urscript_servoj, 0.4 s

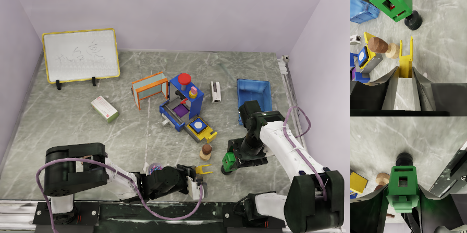R joints 9 72 47 -68 1 89, 169 -244 87, -2 -2 -100, -98 -19 3, 46. L joints -80 107 35 49 -13 33, 138 -112 48, 40 -84 -36, -81 -14 -57, 24. Camera -175 -14 938, 52 -3 -86, 1 -100 4
servoj([0.1587, 1.2542, 0.8266, -1.1798, 0.0182, 1.5479]) # right
rq_move(126) # right
servoj([-1.3877, 1.8645, 0.6090, 0.8602, -0.2325, 0.5748]) # left
rq_move(189) # left

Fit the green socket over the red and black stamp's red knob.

servoj([0.1581, 1.2836, 0.7817, -1.1085, 0.0189, 1.5229]) # right
rq_move(162) # right
servoj([-1.3867, 1.9266, 0.6835, 0.8454, -0.2345, 0.5659]) # left
rq_move(232) # left
